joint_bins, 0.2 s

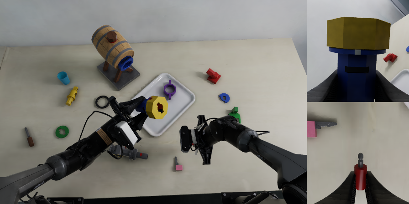R joints 27 90 -39 10 37 -72, 219 -162 66, 8 17 -98, 100 1 8, 13. L joints -38 85 -27 13 -53 43, 281 18 262, 65 -76 -1, -47 -39 -79, 41. Camera 2 -4 857, 44 -1 -90, -3 -100 0

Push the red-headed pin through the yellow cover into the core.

133 113 134 149 124 134 0 128 128 128 128 128 128 72
